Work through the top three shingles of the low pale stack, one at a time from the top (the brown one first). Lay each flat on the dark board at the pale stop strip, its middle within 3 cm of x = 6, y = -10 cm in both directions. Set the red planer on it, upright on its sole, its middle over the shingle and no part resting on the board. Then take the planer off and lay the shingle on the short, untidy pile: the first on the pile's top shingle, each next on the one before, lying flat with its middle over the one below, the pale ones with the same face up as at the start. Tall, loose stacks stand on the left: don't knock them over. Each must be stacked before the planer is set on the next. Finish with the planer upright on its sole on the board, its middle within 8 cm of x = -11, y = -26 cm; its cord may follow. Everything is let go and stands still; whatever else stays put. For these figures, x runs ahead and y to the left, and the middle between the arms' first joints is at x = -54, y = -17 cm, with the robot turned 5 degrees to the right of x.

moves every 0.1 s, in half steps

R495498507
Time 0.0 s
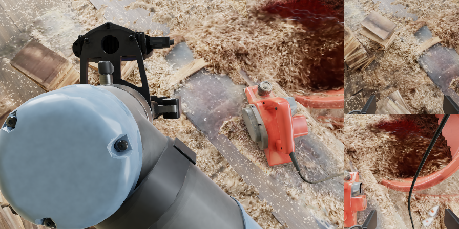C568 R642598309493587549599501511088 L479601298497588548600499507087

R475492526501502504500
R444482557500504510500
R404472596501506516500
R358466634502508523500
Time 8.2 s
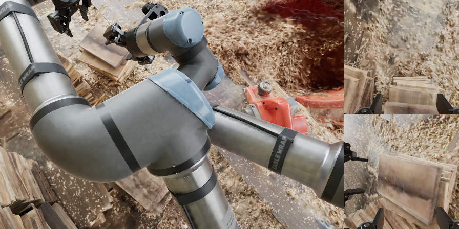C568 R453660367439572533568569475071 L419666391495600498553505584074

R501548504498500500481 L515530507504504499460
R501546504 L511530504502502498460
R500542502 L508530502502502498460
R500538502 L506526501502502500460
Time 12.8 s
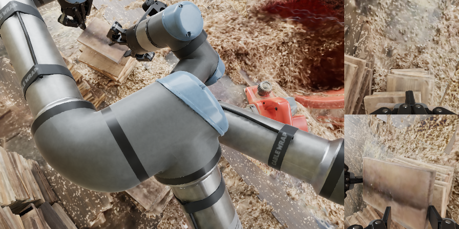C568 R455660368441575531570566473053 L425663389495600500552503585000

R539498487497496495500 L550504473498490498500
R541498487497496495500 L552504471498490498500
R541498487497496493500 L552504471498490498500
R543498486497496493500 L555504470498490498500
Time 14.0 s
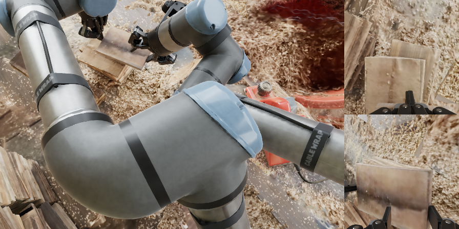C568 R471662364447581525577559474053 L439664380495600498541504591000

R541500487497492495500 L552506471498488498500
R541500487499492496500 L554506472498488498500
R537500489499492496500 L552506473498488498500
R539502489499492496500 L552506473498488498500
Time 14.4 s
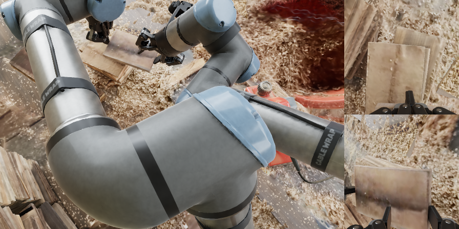C568 R476663363448583523579556475053 L444665377495600497536504593000

R539502489498490498500 L552508473498488498500
R541504489498488498500 L554508474498486498500
R541504489498488498500 L554510474498486498500
R538504491498488498500 L552508475498488498500
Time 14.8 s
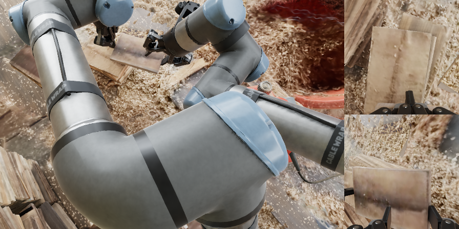C568 R481664362449584520581555478053 L448666374496600496530505595000

R538504491498488498500 L552510475498486498500
R538504493498486500500 L552510475498486498500
R540506493498484500500 L554510474498484498500
R540506493500484500500 L554512474498484498500
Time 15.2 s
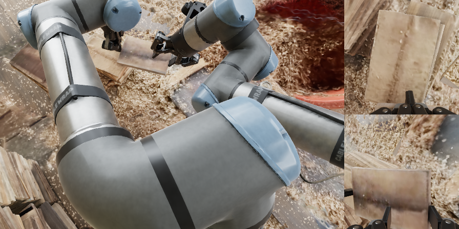C568 R486665362449584517582553481053 L452667372496600496525505597000

R538506493500484500500 L552510475498484498500
R538506495500484500500 L552512475498484498500
R538506495500482502500 L552512475498484498500
R537506497500480502500 L552514475498482498500
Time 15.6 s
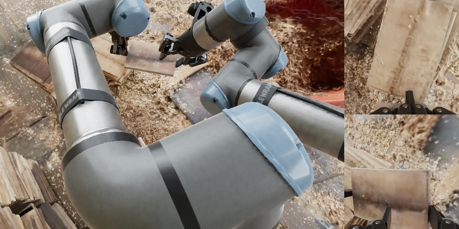C568 R492666361449585513584553487053 L458669369496600495517506598000

R539508497500480502500 L554514476498482498500
R535506497500480502500 L549514477498482498500
R535508497499480504500 L551514477499482496500
R535508499499478504500 L551514477499482496500
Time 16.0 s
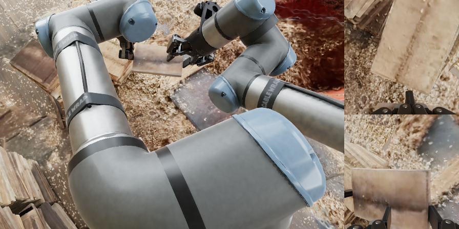C568 R497668361447585508584553493053 L462670366497600494510506599000

R537508499499478504500 L551516477499480496500
R537510499499476504500 L553516478500480498500
R533508498499478504500 L548514481500482498500
R533508498499478504500 L548514481500482498500
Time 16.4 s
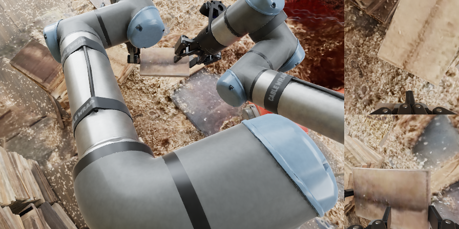C568 R502669362446584503584554501053 L467672363498600493501507600000

R533510498499478504500 L551514479500482498500
R533512496499478504500 L551516479498480498500
R535514497499478504500 L553516478498480498500
R531514496499480504500 L549514479499482496500
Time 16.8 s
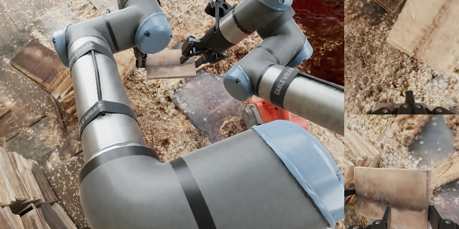C568 R507671362445584499583555508053 L472674361498600493493507600000

R531514496497480504500 L549514479501482496500
R531514496497480504500 L549514479501484496500
R532514494497480504500 L551514479500482498500
R534514494497480504500 L551514477500482498500
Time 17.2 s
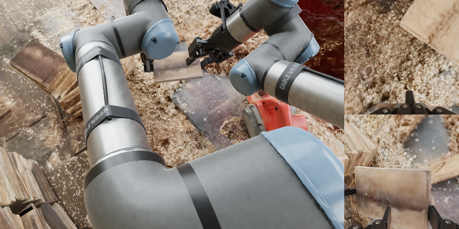C568 R512672362445583494582556514053 L477676358500600493486507599000

R529512495499482504500 L548512481500484498500
R530514493497482504500 L549512479500484498500
R528514493498482502500 L549512479500484498500
R530514492498482502500 L549514479500484498500
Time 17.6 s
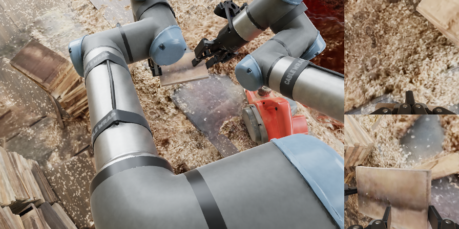C568 R516674362444582489580557519053 L481677356500600492479507597000

R530514492498482502500 L551514477500484498500
R526512493500484502500 L547512480500486498500
R526512491500484502500 L547512480500486498500
R526512491498484502500 L547512478501486496500
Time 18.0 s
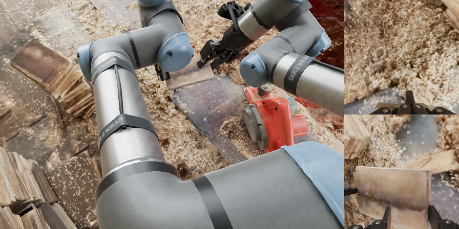C568 R520675362445582485579557525053 L486679353501600492472508596000

R529514489498484502500 L549512479501486496500
R531514490498484502500 L551512477501486496500
R527514489498486502500 L547510480500486498500
R527514489498486502500 L547510480500488498500
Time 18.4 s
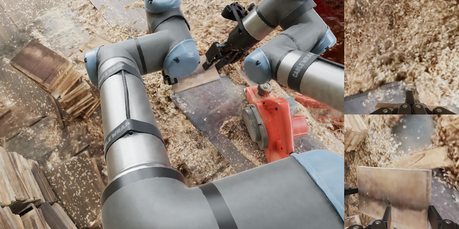C568 R524677361446582482577557529053 L491681351502600492467508594000

R527514487498486502500 L547510478500488498500
R527514487498486502500 L549510479500488498500
R529514485498486502500 L549512477500486498500
R525512486498486502500 L547510478500488498500
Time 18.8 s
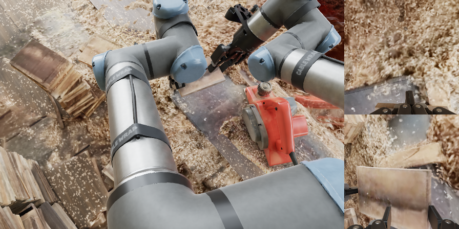C568 R528678360447582479575557533053 L495682348502600492462508592000

R525512486498486502500 L547510478500488498500
R525512486498486500500 L547510478500488498500
R527514487498486500500 L547512478501488496500
R527514485498486500500 L549514479501486496500
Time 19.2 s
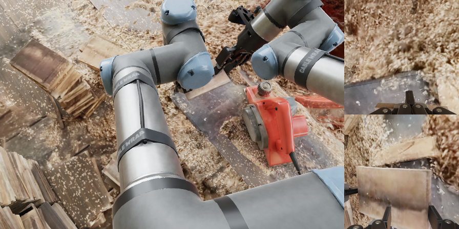C568 R532680359449582475574557536053 L500684345503600491457509590000

R525514486498488502500 L545512480501488496500
R525516486498488502500 L545514480500488498500
R523516486498488502500 L545514480500488498500
R525518486498488502500 L547516480500488498500
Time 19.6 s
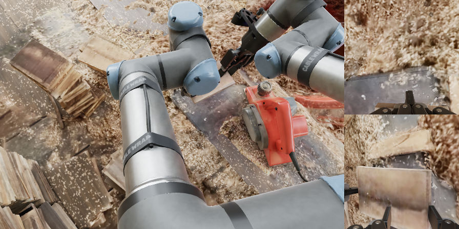C568 R536682358450582473572557540053 L504686343504600491452509587000

R525520486498488500500 L547518480500488498500
R523520486498490500500 L544518482500490498500
R516528489498492500500 L537524487500492498500
R512534490500492502500 L531530490500494498500
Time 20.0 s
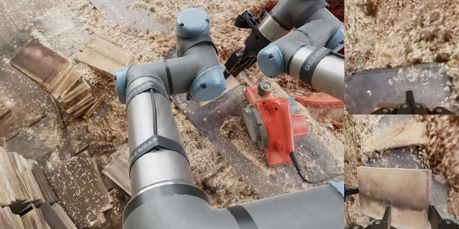C568 R539684357451582470570557542053 L508688340504600491448510585000

R508542491500494502500 L526536493502494498500
R506546491 L523544494
R502540492 L519538496
R500536492 L515534497
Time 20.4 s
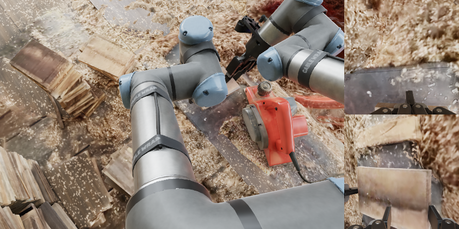C568 R541688357452582470569557544053 L510692340504600491446509584000

R497530493 L513530498
R495526493 L510524500
R495524495 L510522500
R493518495 L508516500
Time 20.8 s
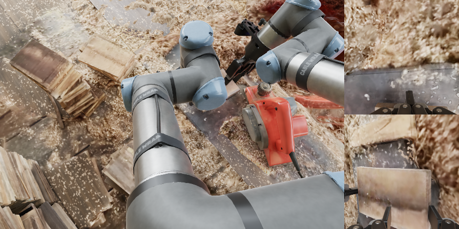C568 R541692357452582470569557544053 L511696339504600492446509584000

R493512495 L508510500
R496510497 L504506499
R500510500 L501502496
R506508503 L495502493
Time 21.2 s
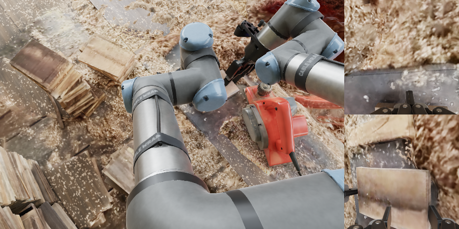C568 R541693357451582470569557544053 L511697339504600492446509584000

R511506506 L490500490
R511494506500500498500 L488490490501500496500
R513480507 L486480489
R509470504501502494500 L485472491
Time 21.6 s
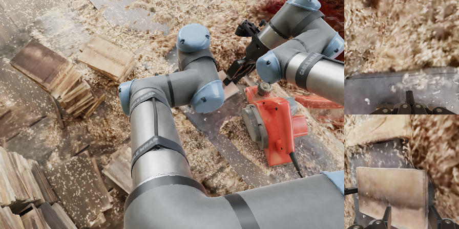C568 R542693357452582469569557544052 L510696338505600492446510584000

R507458503501502494500 L487468491
R506460503501502494500 L489470492501500496500
R502458498503504493500 L491474494
R499458496504506489500 L491476496503500494500
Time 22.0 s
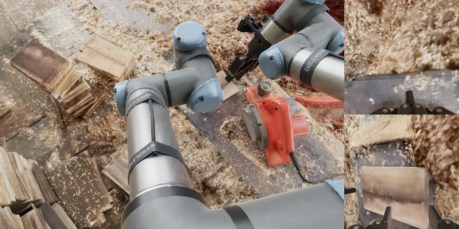C568 R543688358454583470571555544052 L508693337506599492447510584000

R495456493507508487500 L491480496503500493500
R496454491507510485500 L491480496504500491500
R496460491505508487500 L493484495502500492500
R496460491505508487500 L493486493502500492500
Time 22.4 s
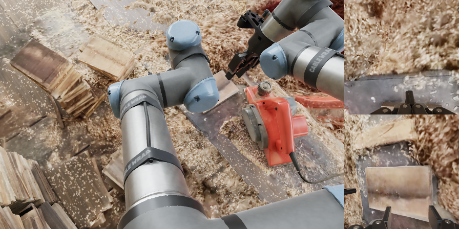C568 R543683357457587474576550542052 L507691337510599493447511584000

R494460491505510485500 L493486493502500492500
R494458491505510483500 L491488492502500490500
R492454490507510483500 L491488492504500491500
R494460491507508485500 L493490495503500493500
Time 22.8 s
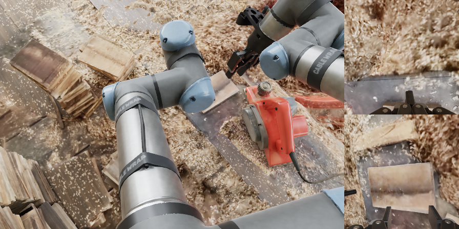C568 R542679356462589477580545540052 L507690336513599493447512584000

R494462491507508487500 L493490495503500493500
R494464491507508487500 L495490495502500492500
R493464493505508487500 L495490495502500492500
R493466493504508489500 L495490495502500492500
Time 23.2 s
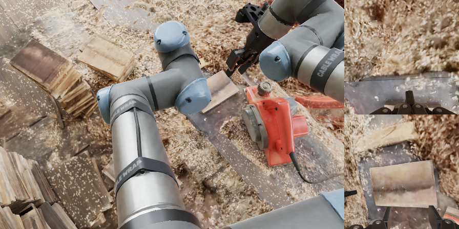C568 R542674355467592481584538539052 L506689336516599495448513584000

R493468493504508489500 L495490495501502494500
R495470493504508489500 L495492495501502494500
R495474493504506491500 L494492497
R495478495503506493500 L496494497
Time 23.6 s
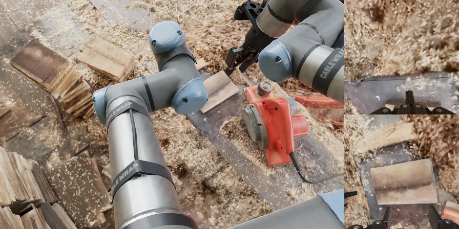C568 R541670354470594484587534536052 L505688335518598495449514585000

R497480495503504493500 L496494497503500496500
R497480495503504493500 L496494497
R497482495503504494500 L496494497503500496500
R497482495503504494500 L496494497
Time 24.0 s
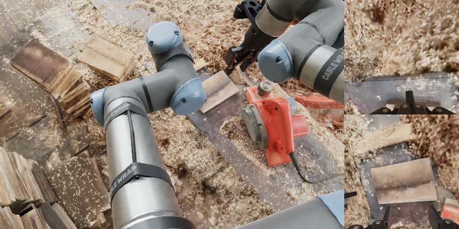C568 R541668354473595486588531535052 L505687335519598495449514585000

R496484497503504494500 L496494497
R496486497503502494500 L498496498501500496500
R496486497 L498496498
R496488497501502496500 L498496498
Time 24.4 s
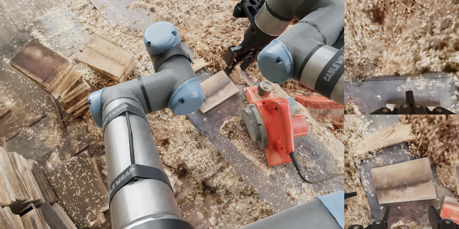C568 R541667354475596487589528535052 L505687335521598496449515585000

R496488497 L498496498
R496490497501502496500 L498496498
R496490497 L498496498500500498500
R496490497
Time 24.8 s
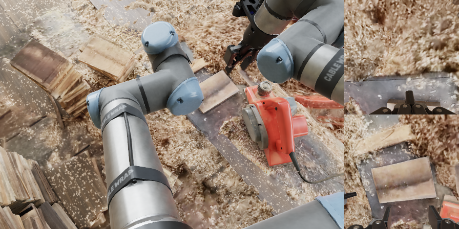C568 R541666353476596487590527534052 L504686335521598496449515585000

R496490497503502496500
R496490497 L498500500500500498500
R498490498 L498500500
R498492498501502496500
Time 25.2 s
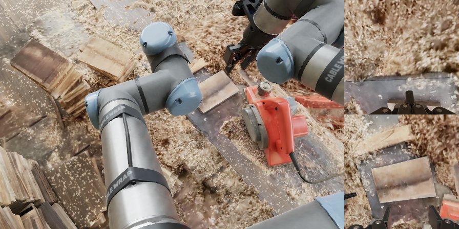C568 R540664353477597488591526534052 L504686335522597496450515585000

R498492498 L498498500
R496492497
R496494497
R498494498
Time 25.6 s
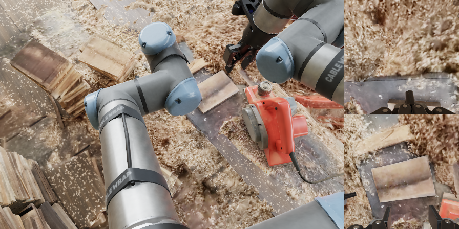C568 R540664353478597488591525533052 L504686334523597496450515585000

R498496498
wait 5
R511494486503504496500
R543478447504508489500
R589460397506514477500
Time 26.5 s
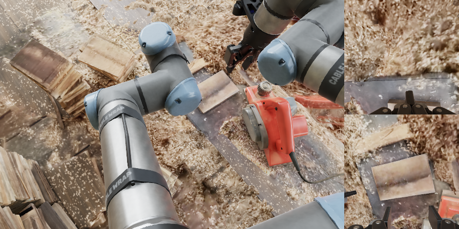C568 R542662351480597490592523532052 L504686334523597496450515585000

R639450349510520467500
R677448320513522462500
R648462353512518470500
R648474363513518472500
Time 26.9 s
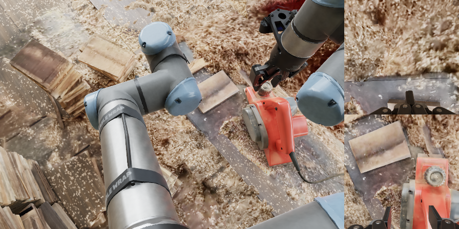C568 R559655332492600495596509525052 L504686335522597496450515585000

R620488395512514478500
R588494425509510485500
R556500454506506491500
R532502473503504494500
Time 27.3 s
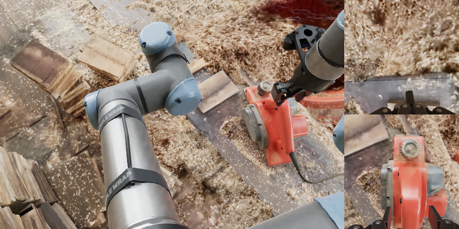C568 R570654322499600500598501521052 L504686335522597496450515585000

R517504487
R507504493
R505504497
hold
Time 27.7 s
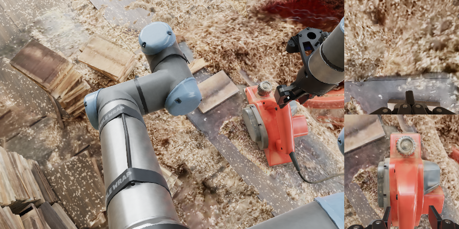C568 R572654321500600500598500520052 L504686335522597496450515585000

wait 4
R498512500
R498524500
R498526500
R498534500
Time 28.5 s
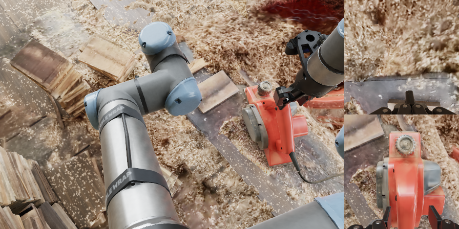C568 R572656321500600500598500520052 L504686335522597496450515585000

R498538500
R498534500
R498538500
R498542500
